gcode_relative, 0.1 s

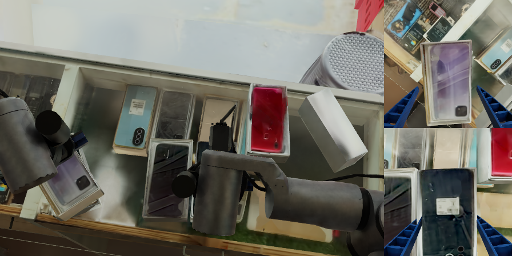R 392 -59 57, 34 -1 -94, 0 -100 1, 84. L 384 270 133, 21 18 -96, 62 -78 -1, 100. Camera 143 -24 958, 37 2 -93, 7 -100 0

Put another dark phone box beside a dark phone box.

T1 G91 G1 X0.2 Y-0.3 Z0.0 A0.0 B0.0 C0.0 S67.1
T2 G91 G1 X0.0 Y0.0 Z0.0 A0.0 B0.0 C0.0 S100.7
